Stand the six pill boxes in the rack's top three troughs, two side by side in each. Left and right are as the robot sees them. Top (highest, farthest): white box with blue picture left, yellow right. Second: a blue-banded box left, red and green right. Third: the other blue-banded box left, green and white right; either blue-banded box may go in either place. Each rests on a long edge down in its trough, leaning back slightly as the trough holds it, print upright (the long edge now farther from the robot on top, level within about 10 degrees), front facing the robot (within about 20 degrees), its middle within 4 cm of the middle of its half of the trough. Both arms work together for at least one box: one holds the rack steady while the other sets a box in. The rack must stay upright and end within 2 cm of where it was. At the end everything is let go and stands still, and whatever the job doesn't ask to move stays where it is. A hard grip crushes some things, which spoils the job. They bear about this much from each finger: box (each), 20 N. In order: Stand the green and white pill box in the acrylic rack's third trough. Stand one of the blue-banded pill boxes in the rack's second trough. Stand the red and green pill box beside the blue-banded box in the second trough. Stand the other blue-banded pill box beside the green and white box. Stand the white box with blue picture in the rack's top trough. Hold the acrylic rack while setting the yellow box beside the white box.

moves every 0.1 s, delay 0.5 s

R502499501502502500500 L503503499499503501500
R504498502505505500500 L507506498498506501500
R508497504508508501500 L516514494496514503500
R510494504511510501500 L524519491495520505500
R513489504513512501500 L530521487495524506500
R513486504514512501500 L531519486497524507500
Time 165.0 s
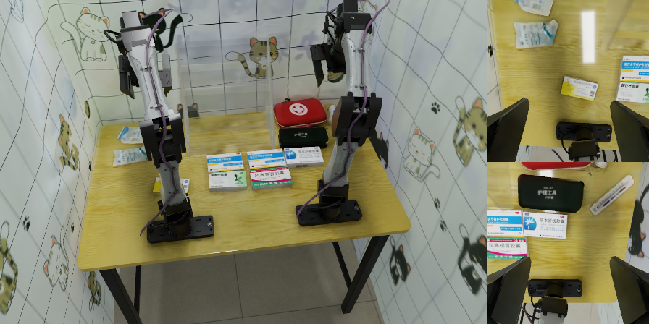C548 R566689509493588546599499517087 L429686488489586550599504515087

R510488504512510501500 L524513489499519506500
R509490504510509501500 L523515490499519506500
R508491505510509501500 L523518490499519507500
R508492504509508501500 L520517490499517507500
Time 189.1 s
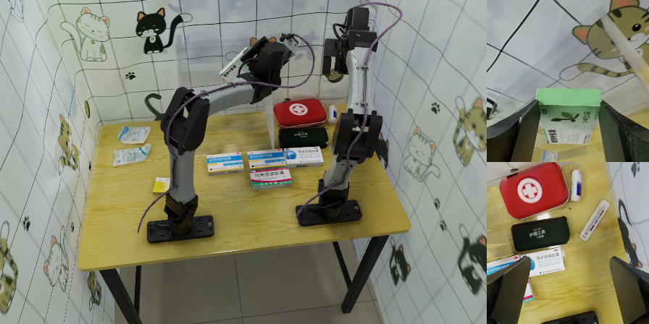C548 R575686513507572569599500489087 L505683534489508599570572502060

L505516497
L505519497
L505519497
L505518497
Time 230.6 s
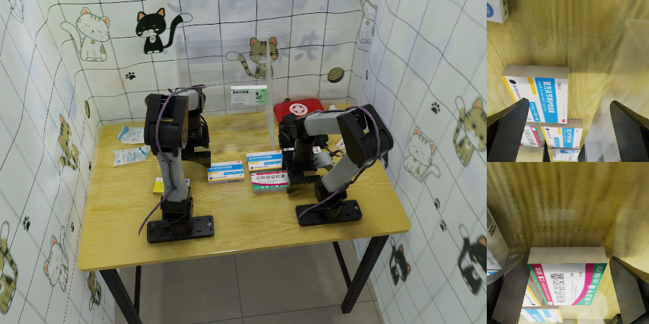C548 R536762469499600500512500401087 L467752486499600496486504599087

L505513482496500497500
L506511483496500497500
L506507487497500497500
L506505488497500497500
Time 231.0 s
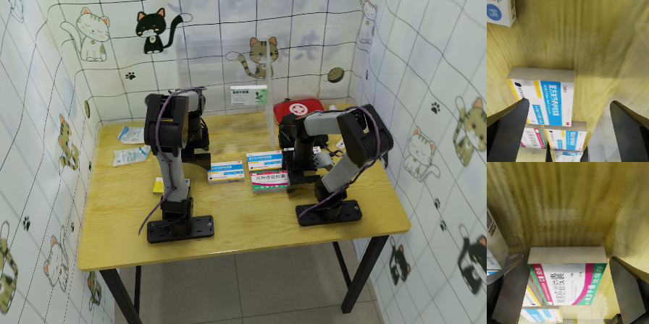C548 R536762469499600500512500401087 L467753484499600493486506599087

L506504488497500497500
L506504487496500497500
L505504486496500497500
L504502488496499498500
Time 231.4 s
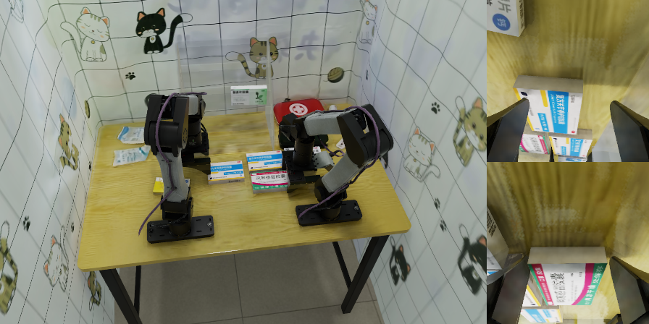C548 R536762469499600500512500401087 L467756481499600492486508599087

L503502491
L502502493
L502504492
L502505493
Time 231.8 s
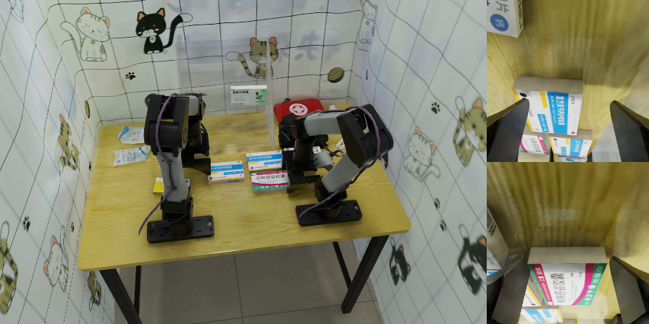C548 R536762469499600500512500401087 L468757480500600491486509599087

L502505496
L502505498
L502506499
L502505499
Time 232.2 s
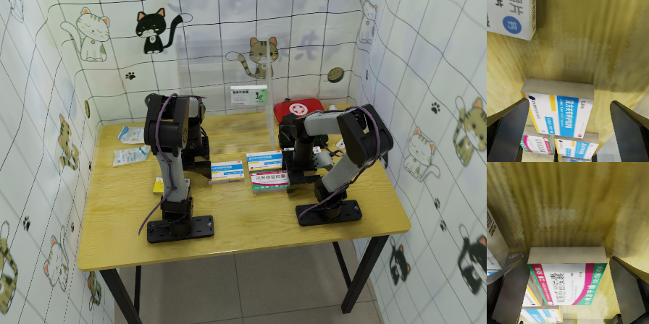C548 R536762469499600500512500401087 L468759478501599488486512598087

L502503501
L502501503503499500500
L502501504505499500500
L502501503505499501500
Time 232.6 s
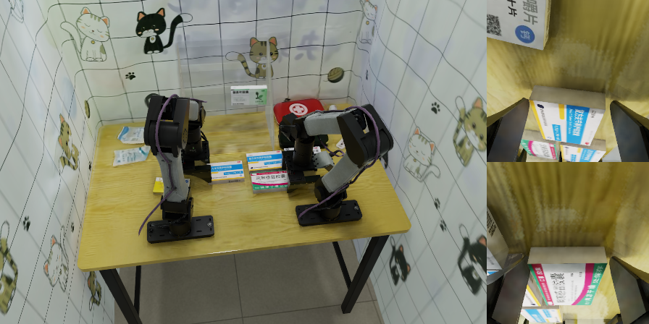C548 R536762469499600500512500401087 L468761475501599487487513598087

L501501504506499501500
L501502506507499501500
L500502506508499501500
L500502506508499502500
